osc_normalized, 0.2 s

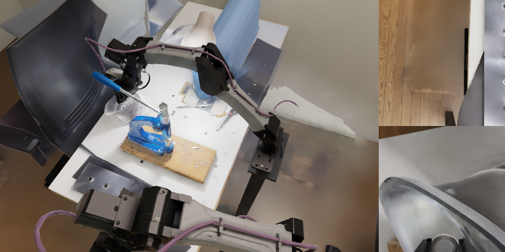R 554 -163 122, 32 33 -89, -9 -92 -38, 15. L 270 278 323, 49 2 -87, 3 -100 0, 90. Camera 53 369 977, 22 -51 -83, -92 -39 0

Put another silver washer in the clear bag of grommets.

[0.001, 0.004, -0.016, 0.000, 0.005, 0.001, 0.71, 0.000, 0.000, 0.000, 0.000, 0.000, 0.000, -1.00]
